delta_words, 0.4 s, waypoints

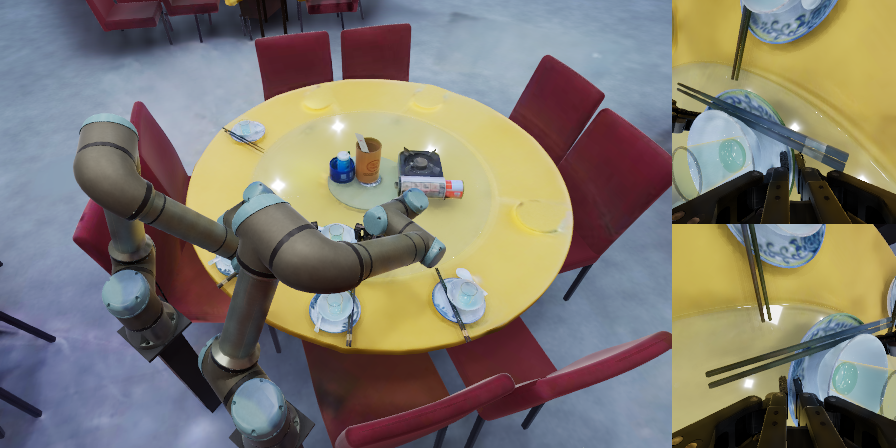R 66 1049 806, -48 86 15, -82 -51 26, 8. L -91 1049 816, 49 87 7, -86 50 -13, 9. Camera 1127, -1 76 65, 100 1 0

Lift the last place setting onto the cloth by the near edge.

R left 131 up 2 away 89 ccw 2 tipright 1 close 8 L left 133 up 3 away 81 ccw 2 close 9
